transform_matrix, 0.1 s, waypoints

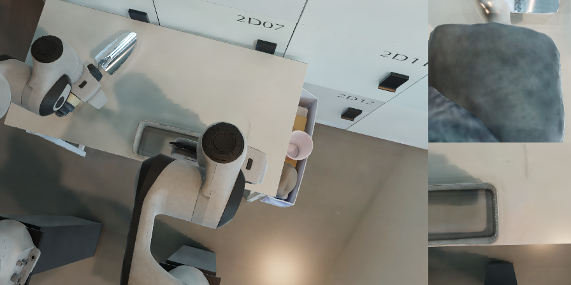R 324 -257 297, -2 2 -100, -4 -100 -2, 78. L 474 169 54, -1 0 -100, -48 -88 0, 56. Camera 209 -278 1346, 15 4 -99, 25 -97 0
right matrix: 0.999 -0.043 -0.020 0.324 -0.042 -0.999 0.019 -0.257 -0.021 -0.019 -1.000 0.297; gripper: 0.078
left matrix: 0.879 -0.477 -0.005 0.474 -0.477 -0.879 0.004 0.169 -0.006 -0.001 -1.000 0.054; gripper: 0.056

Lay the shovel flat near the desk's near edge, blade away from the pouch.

left matrix: 0.997 -0.083 -0.005 0.447 -0.083 -0.997 0.004 0.163 -0.005 -0.003 -1.000 0.093; gripper: 0.016
